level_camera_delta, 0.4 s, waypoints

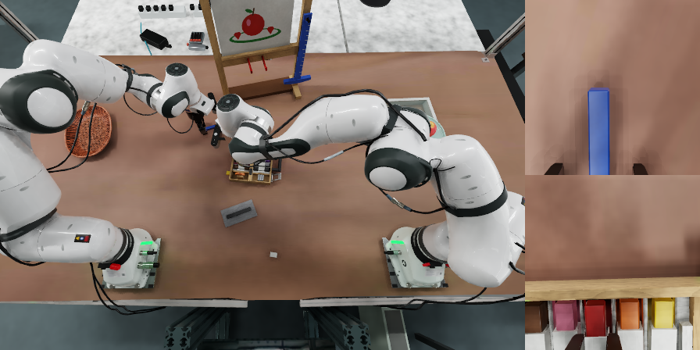R -103 890 432, 0 100 0, 10 0 99, 17. L -290 914 589, 0 100 0, 34 0 -94, 47. Camera 928, -1 93 36, 100 1 0

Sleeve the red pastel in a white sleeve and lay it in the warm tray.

R501499500500500500483 L499500498500500500499
